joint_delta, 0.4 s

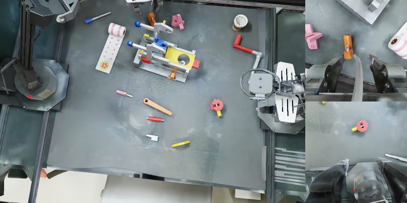R joints 12 -42 32 -3 84 14, -34 -278 247, -1 26 -97, 100 0 -1, 49. L joints 40 32 -20 -1 79 -73, 306 84 86, -3 1 -100, -37 93 2, 47. Camera -196 22 919, 19 1 -98, 9 -100 1

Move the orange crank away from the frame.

R502519497493500505501 L500516474498499464501
